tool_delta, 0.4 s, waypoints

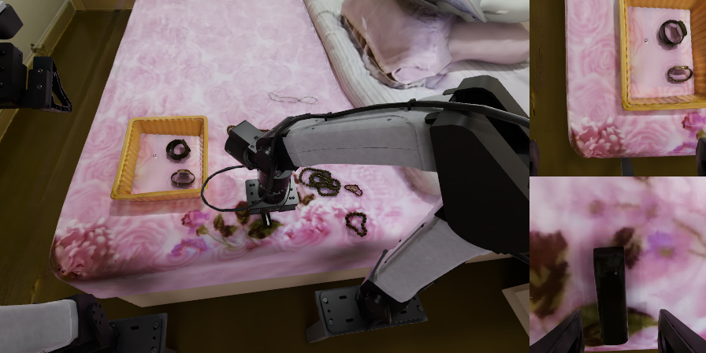R 46 523 301, 0 99 12, 99 -2 15, 48. L -320 256 298, -4 89 46, 99 -2 13, 98. Camera 569, 6 80 60, 100 -7 0

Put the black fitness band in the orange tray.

R498495527503501497501 L500500500500500500501
